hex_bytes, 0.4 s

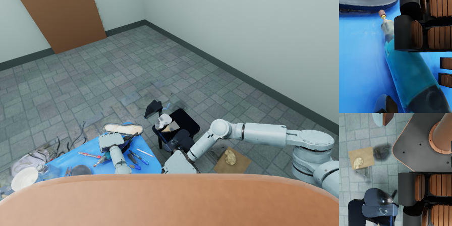R 79 665 159, 51 82 26, 83 -55 9, 109, tips -76 -54 120, -108 -177 112, -83 -189 108, -14 -81 61, 6 -92 53. L -300 780 352, -10 93 -34, -78 14 61, 83, tips -74 66 113, -92 161 114, -69 174 111, -12 83 61, 8 92 52. Base. Camera 814, 0 79 62, 100 0 0

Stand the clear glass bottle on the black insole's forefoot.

8008008008008008003E980080080080080080080080080080080080080080080082E7EE7117E47F77F968C800800800800800800800800800800800800800800800800800800
